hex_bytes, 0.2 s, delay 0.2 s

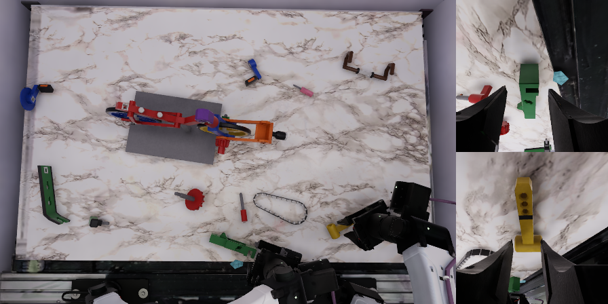R 320 817 -128, -6 100 -3, 43 0 -90, 34. L 83 801 -196, 2 100 0, -32 0 -95, 46. Camera 853, 1 100 8, 100 -1 0

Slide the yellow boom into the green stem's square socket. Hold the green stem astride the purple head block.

80480282C8008008009E98047FD8308008008007CD
